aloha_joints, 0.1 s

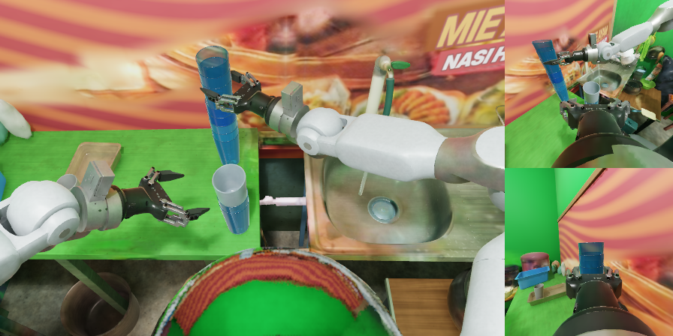R joints -154 -69 96 77 98 20 -2, 689 154 309, 58 82 -1, 82 -58 -2, 72. L joints 52 20 -4 -129 -88 16 19, 413 169 257, 50 -64 -58, -79 -61 0, 101. Camera -7 -1 936, 57 7 -82, 3 -100 -6
[0.900, 0.357, -0.070, -2.260, -1.540, 0.275, 0.329, 0.99, -2.689, -1.206, 1.677, 1.353, 1.713, 0.356, -0.037, 0.70]

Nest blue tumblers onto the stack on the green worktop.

[0.900, 0.357, -0.070, -2.260, -1.540, 0.275, 0.329, 1.00, -2.699, -1.220, 1.644, 1.336, 1.722, 0.387, -0.044, 0.54]
